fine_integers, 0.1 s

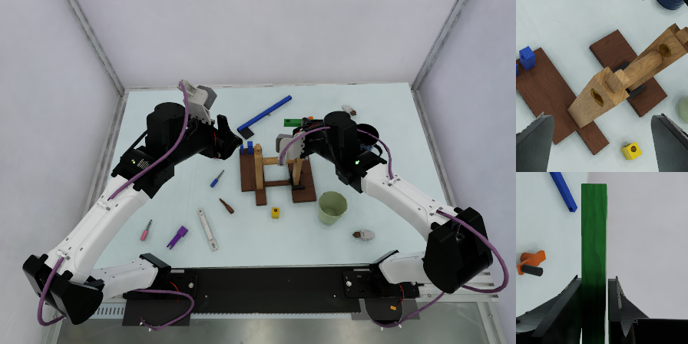R 382 -101 238, 74 57 -36, 44 0 90, 12. L 291 96 314, 71 -60 -36, -53 -80 28, 58. Camera -185 7 961, 50 2 -87, 0 -100 -3
38238,-10100,23820,13098,19350,15133,1182,29066,9607,31353,21807,-4388,13296,5826

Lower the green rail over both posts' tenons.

35311,-6199,27500,9863,18240,16228,0,28394,10273,33358,21064,-2862,11858,5891
